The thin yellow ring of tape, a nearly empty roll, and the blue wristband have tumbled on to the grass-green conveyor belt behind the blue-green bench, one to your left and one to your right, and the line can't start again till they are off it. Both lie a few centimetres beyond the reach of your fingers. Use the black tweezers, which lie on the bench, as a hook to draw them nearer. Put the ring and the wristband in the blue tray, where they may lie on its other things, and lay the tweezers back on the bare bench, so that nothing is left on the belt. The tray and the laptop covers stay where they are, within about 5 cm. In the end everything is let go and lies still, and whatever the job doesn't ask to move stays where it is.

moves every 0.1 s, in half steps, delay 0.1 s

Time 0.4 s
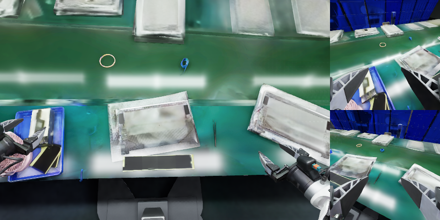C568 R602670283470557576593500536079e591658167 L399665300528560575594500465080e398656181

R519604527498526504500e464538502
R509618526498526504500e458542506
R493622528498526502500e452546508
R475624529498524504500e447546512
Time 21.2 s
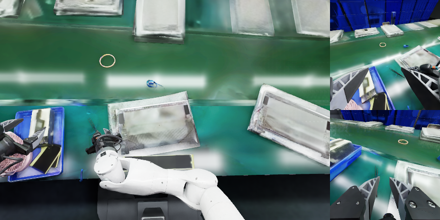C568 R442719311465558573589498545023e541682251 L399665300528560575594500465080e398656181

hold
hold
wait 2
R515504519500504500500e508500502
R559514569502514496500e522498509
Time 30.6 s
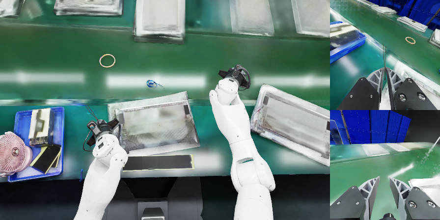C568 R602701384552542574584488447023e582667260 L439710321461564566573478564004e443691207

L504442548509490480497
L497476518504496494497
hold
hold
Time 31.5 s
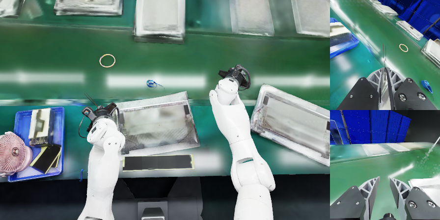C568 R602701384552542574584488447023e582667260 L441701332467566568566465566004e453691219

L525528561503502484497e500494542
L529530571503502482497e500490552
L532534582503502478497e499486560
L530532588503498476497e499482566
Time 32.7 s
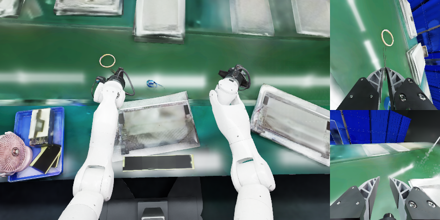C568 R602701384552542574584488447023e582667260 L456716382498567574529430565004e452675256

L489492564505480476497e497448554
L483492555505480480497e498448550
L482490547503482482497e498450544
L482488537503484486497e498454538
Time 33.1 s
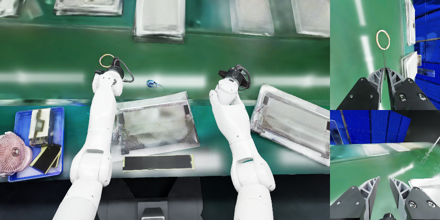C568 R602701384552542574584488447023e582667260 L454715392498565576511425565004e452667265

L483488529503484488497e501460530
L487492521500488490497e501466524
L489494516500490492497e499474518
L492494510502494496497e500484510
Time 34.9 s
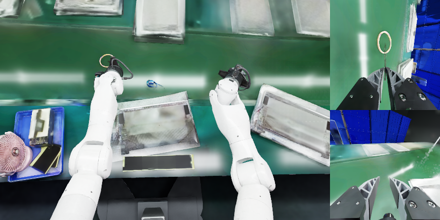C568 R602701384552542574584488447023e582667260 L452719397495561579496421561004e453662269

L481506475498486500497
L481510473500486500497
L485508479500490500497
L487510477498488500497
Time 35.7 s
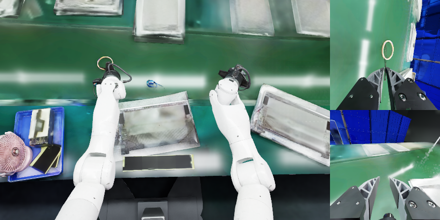C568 R602701384552542574584488447023e582667260 L445719389479561576484421559004e454671261

L491508480498492500497
L485506473498488500497
L483508469498484500497
L483508469498484498497
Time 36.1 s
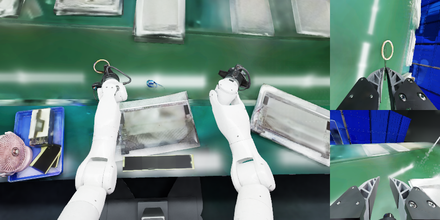C568 R602701384552542574584488447023e582667260 L443720385474561575481421558004e455674259

L489506475500488498497
L487508473500488500497
L487508469498486500497
L488508467498484500497
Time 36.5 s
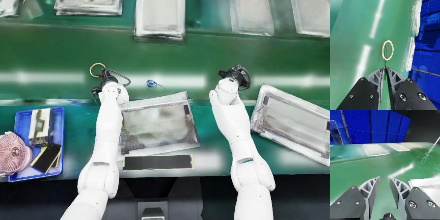C568 R602701384552542574584488447023e582667260 L440720380466561572474421555004e457677255

L490506467498484500497
L493508478498490500497
L495506478500494500497
L493506472500494500497
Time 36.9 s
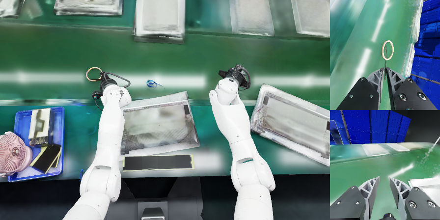C568 R602701384552542574584488447023e582667260 L438719375461561569470421553004e458679252

L492508466498492500497
L492508466498490500497
L495506470498492500497
L499468482
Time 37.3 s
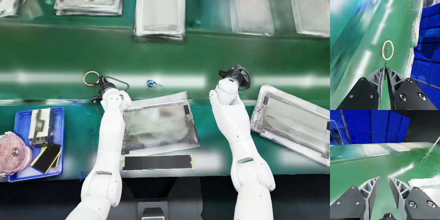C568 R602701384552542574584488447023e582667260 L437720370457561566467421551004e459681249

L500426492
L495418484500510510497
L493432470495520520497
L493474472493514516497
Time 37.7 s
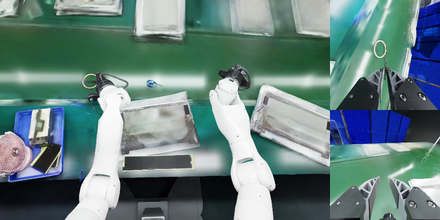C568 R602701384552542574584488447023e582667260 L436708367457561567472421555004e457682247

L498492492500504506497
hold
L500504498
L500504496
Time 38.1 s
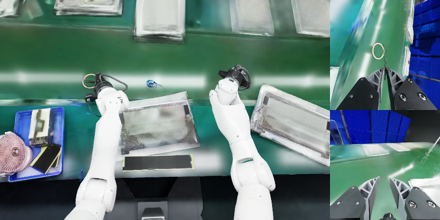C568 R602701384552542574584488447023e582667260 L436705365457560568478420557004e454683245

L500504496
hold
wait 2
L496494502500502502497e494500500
L492478506504506510497e478500499
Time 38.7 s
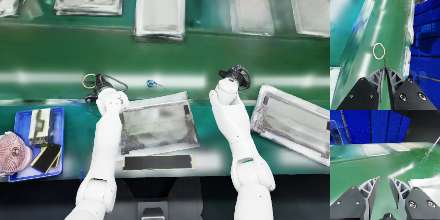C568 R602701384552542574584488447023e582667260 L436706364457560567478421557004e453683245

L488456509507514522497e458500498
L490440510508520534497e438500495
L496436506508526542497e420496492
L508442498504534550497e406490488
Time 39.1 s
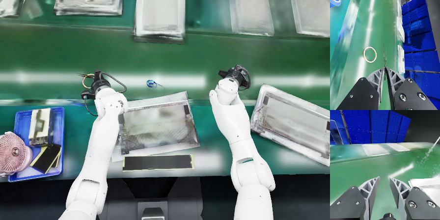C568 R602701384552542574584488447023e582667260 L433694366454546576504416554004e441683243

L521458487499540556497e397482481
L533484470495542558497e389472475
L538516450489544560497e385462469
L535548430481546559497e388450465
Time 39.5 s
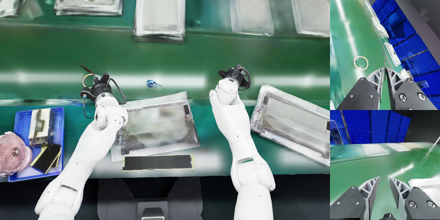C568 R602701384552542574584488447023e582667260 L438689362461532586545425549004e423679240

L522578409473544557497e392440461
L505598390467542555497e400432457
L488610373462538550497e412428456
L470610362460532542497e424426456
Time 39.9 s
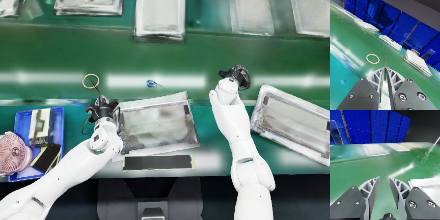C568 R602701384552542574584488447023e582667260 L440707340475538589585465539004e401665231

L459602360460526536497e436428459
L452588366463520530497e450432464
L454568382467514524497e463442470
L460548408475510517497e475456477
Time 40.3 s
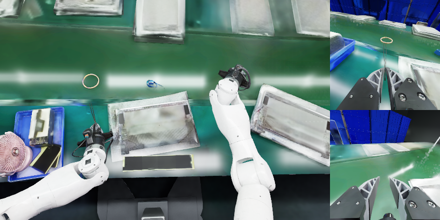C568 R602701384552542574584488447023e582667260 L431725313478555580595494530004e390653224

L477526445486506509497e485474485
L491512476494502504497e494490494
L498502494
hold
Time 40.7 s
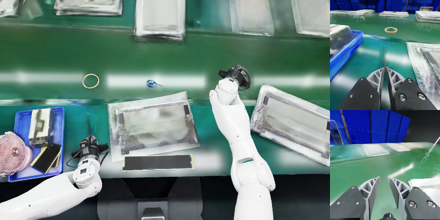C568 R602701384552542574584488447023e582667260 L428729307477559577596500528004e387648221

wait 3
L500504500
L500508500
L500510500
L502512500
L502512500
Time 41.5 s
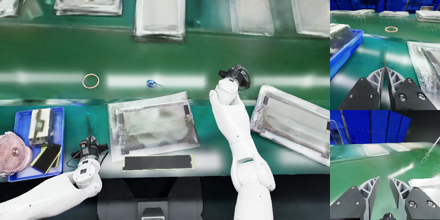C568 R602701384552542574584488447023e582667260 L428730307477559577596500528004e388649222

L500512500
L500512500
L500512500
L502512500
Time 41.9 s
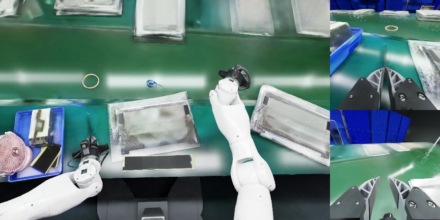C568 R602701384552542574584488447023e582667260 L428732307477559577596500528004e388650222

L502508500
L502504500
hold
hold
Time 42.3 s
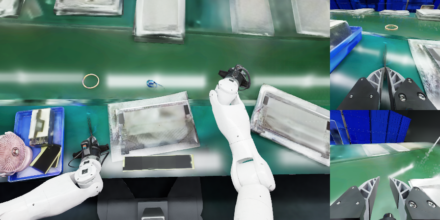C568 R602701384552542574584488447023e582667260 L428733307477559577596500528004e388650222

hold
L500500500500500500527
L500498500500500500527
L500470500500500500520
L500442500
L499422530488506495500
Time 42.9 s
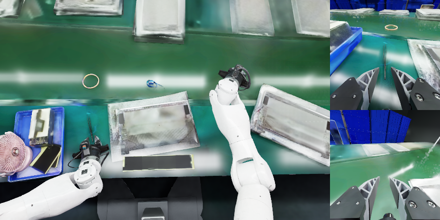C568 R602701384552542574584488447023e582667260 L428728306477560577596500528029e387647222

L499420556474512493500
L495434554490508496500
L497464528
L500496502
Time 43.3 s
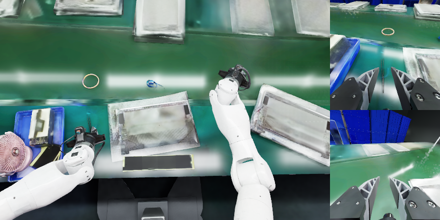C568 R602701384552542574584488447023e582667260 L428719313483568571597500523029e385641222

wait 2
L498498506e502502502
L495500520502500502500e504508508
L490504544504500502500e509518516
L487506565506502502500e513526525
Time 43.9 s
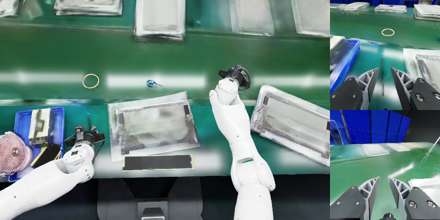C568 R602701384552542574584488447023e582667260 L427719315483568571597500523029e385642223

L482506583508500504500e518530533
L479504597508500504500e524534541
L479506607508500504500e530536547
L477504615508500504500e534536552
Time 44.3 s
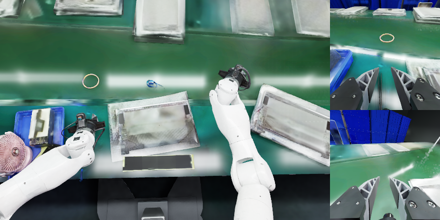C568 R602701384552542574584488447023e582667260 L424722334482564575598502521029e390649231

L478504617506500504500e541536558
L479502615e545532560
L483502611e551528564
L485502605e555522565
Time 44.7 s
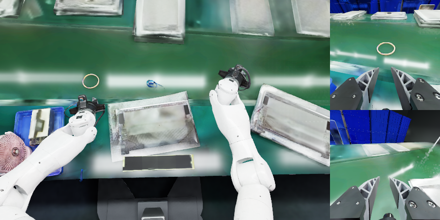C568 R602701384552542574584488447023e582667260 L421724354482562576598503520029e398655241

L489504598498498500500e559516565
L496504586494496498500e561512563
L503504574494496496500e561506559
L507506562494498496500e557500555
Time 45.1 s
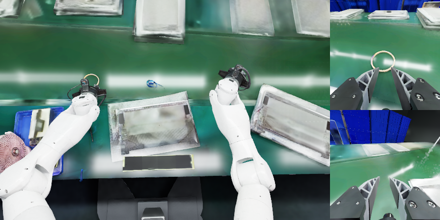C568 R602701384552542574584488447023e582667260 L421726372482565574598503521029e409658254

L510508551492498496500e556496549
L512504541492498496500e552494542
L515504531492500496500e544492536
L513504523492500496500e537492528
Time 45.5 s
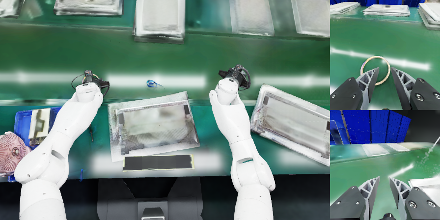C568 R602701384552542574584488447023e582667260 L424728381484569570598501521029e420658262

L509502516494498496500e529494521
L506500510e515496513
L502498504e506498504
hold
